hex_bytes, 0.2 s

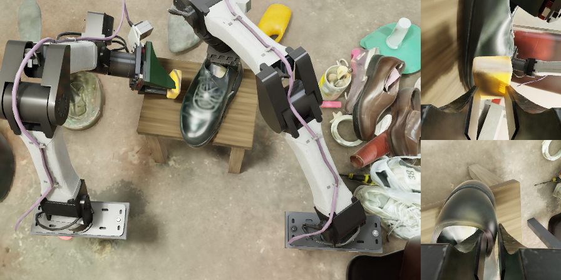R 58 962 493, 39 90 18, 89 -32 -32, 14. L -93 943 430, 94 35 1, 35 -93 -5, 30. Camera 1292, 0 95 30, 100 0 0

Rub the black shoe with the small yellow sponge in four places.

800800800800800800FFF6CC7CB7FC82B8757E9CB6
